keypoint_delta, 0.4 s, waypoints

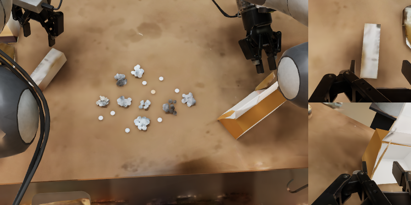R 310 754 427, 23 46 -86, -87 -29 -39, 45. L -313 716 495, -17 90 -39, -91 1 41, 75. Camera 851, 0 92 39, 100 0 0

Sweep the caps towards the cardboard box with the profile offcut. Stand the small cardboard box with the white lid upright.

R503524485501483490507486496 L502534491500500505489500501
